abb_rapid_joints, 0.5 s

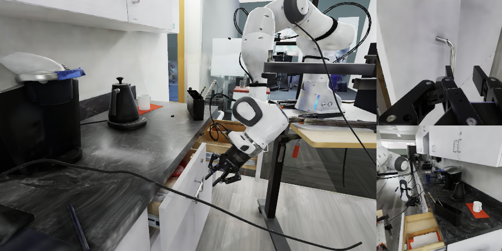R joints 27 63 17 -98 -117 141 62, 511 413 95, 64 1 -77, -75 21 -63, 32. Camera 562 1082 553, 5 -94 -34, -100 -5 0
MoveAbsJ [26.8,62.8,17.2,-97.8,-117.2,141.1,62.3], vmax, fine, tool0;
g_MoveTo 31.6;

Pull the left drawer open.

MoveAbsJ [27.2,64.6,16.9,-95.3,-119.1,140.9,63.3], vmax, fine, tool0;
g_MoveTo 32.1;
